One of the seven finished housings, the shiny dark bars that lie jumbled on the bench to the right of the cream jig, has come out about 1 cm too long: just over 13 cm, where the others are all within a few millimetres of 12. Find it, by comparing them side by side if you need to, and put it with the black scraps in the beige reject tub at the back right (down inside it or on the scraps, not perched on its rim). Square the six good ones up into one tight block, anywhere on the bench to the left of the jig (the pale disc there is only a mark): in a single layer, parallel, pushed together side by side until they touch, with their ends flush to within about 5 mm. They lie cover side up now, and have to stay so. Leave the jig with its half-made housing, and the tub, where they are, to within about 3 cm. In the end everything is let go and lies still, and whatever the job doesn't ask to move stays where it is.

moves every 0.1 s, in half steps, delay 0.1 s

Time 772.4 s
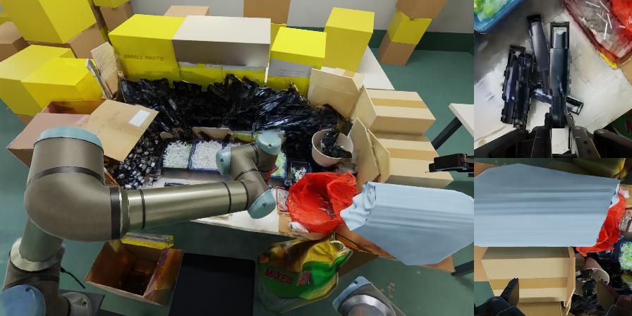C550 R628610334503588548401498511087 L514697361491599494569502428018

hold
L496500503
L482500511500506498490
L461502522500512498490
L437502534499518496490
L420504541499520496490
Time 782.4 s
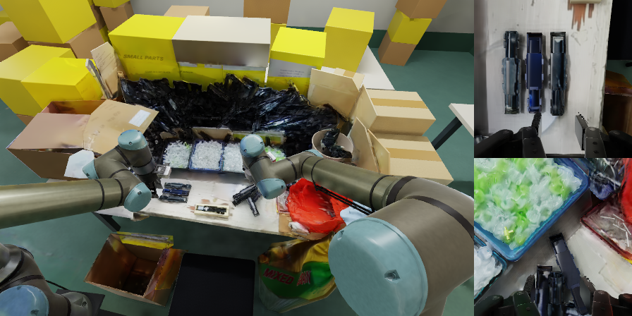C550 R520702382512598517558507419045 L416702373499600500490500400042

R502512502500500500494
R504514501
R502516502
R502516502
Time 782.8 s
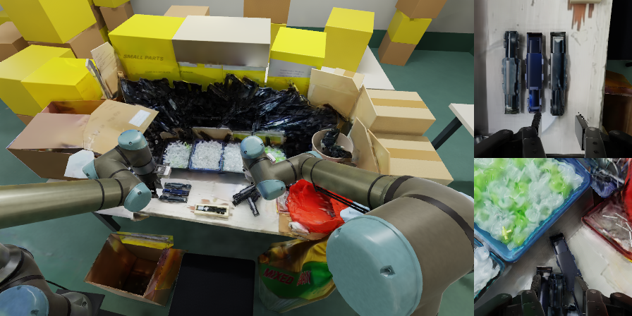C550 R520705382512598517558507419042 L416702373499600500490500400042

R503516504
R502510502500500500460
R502506500500500500460
R500500500500500500460
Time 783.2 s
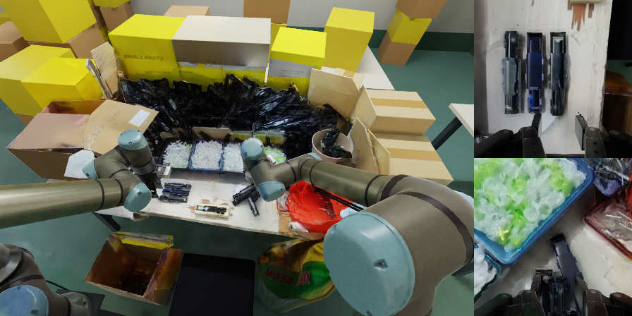C550 R520706382512598517558507419021 L416702373499600500490500400042

R500500500500500500475
R500500500500500500483
R500500500500500500483
R500500500500500500483
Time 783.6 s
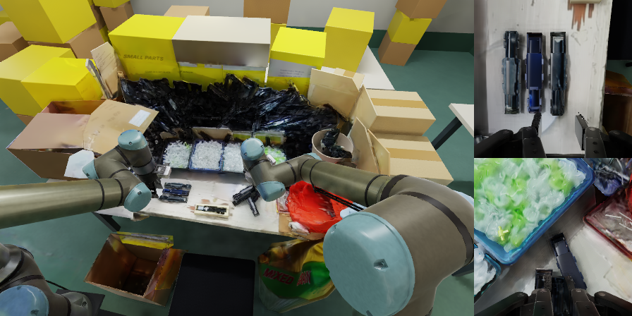C550 R520706382512598517558507419017 L416702373499600500490500400042

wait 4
R500488500
R500476500
R500464500
R500472502
R503476495
R504476489
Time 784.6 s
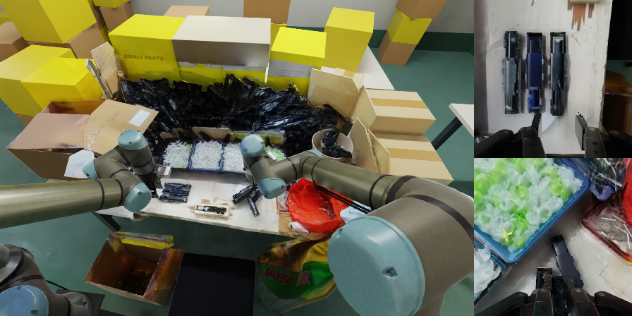C550 R521701382512598517558507419017 L416702373499600500490500400042

R507468483
R507468483
R508474485
R505484491
